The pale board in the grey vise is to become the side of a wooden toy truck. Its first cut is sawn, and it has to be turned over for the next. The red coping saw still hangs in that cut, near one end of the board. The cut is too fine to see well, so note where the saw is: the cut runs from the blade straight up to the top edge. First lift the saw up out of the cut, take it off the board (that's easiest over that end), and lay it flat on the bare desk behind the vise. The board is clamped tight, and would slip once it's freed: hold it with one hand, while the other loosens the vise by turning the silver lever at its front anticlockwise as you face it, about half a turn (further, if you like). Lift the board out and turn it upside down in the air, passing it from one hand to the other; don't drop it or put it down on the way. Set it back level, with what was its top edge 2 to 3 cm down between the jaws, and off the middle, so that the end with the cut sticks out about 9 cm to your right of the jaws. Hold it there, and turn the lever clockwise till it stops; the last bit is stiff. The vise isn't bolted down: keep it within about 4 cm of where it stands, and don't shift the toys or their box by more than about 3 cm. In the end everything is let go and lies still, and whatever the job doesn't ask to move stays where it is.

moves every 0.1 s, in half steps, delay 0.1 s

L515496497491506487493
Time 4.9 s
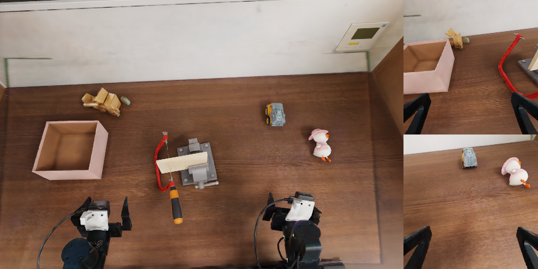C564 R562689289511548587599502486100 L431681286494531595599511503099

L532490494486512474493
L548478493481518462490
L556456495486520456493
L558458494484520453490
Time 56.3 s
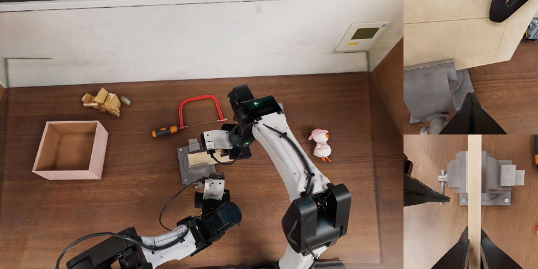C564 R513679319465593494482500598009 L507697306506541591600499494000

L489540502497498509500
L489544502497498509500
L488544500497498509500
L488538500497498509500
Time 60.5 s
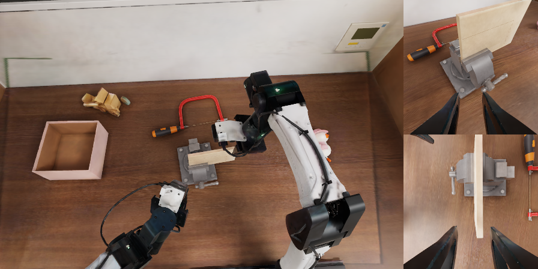C564 R520665319464593494483500599039 L483685294533548581593500462029

R501512516 L465496508506490506500
R500514514 L468496509506488506500
R500514514 L466496510506486506500
R500514514 L466496510506486506500
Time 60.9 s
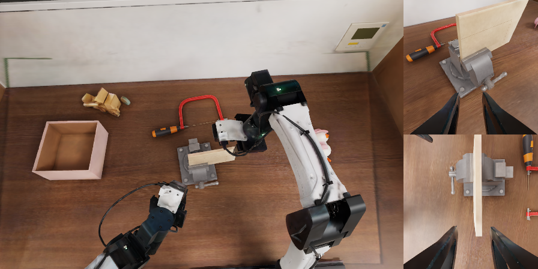C564 R520665319464593494483500599039 L483685294534548581592500461029

R500512512 L470496509505488504500
R501508509 L477498508505490504500
R502504506 L484500505502494503500
L492500503
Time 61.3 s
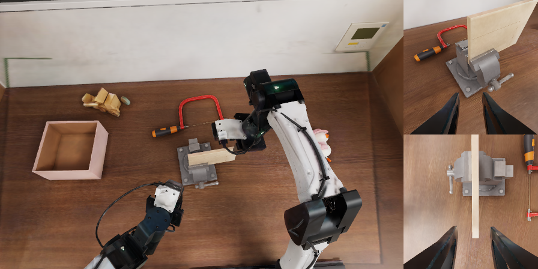C564 R520666320465593493482500598039 L480684295530547583594502465029

L497498502
hold
hold
hold
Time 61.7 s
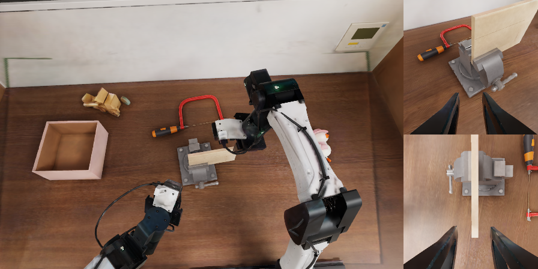C564 R520666320465593493482500598039 L479684295529547583594503466029

hold
hold
hold
hold
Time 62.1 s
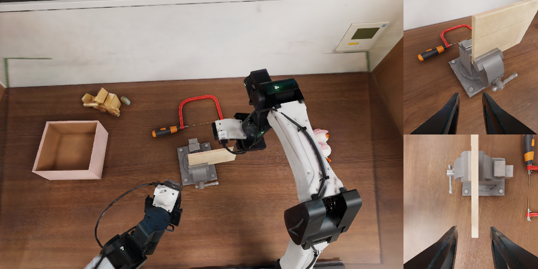C564 R520666320465593493482500598039 L479684295529547583594503466029

hold
hold
hold
hold
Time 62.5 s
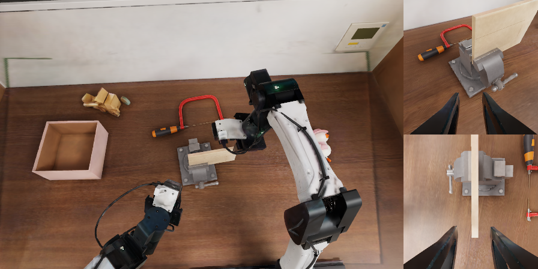C564 R520666320465593493482500598039 L479684295529547583594503466029

hold
hold
hold
hold
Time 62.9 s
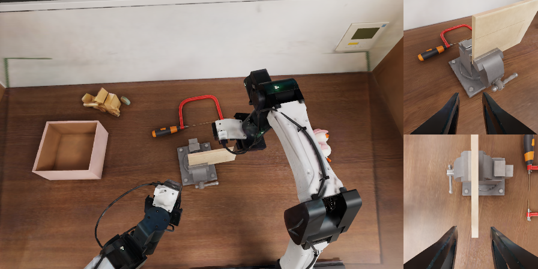C564 R520666320465593493482500598039 L479684295529547583594503466029

done
